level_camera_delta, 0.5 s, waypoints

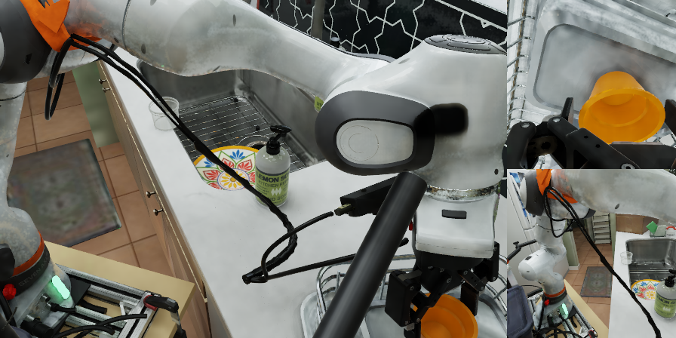R 234 489 253, 13 95 -28, 91 0 41, 88. Camera 884, 0 67 74, 100 0 0

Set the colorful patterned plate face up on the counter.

R490445530500501501461
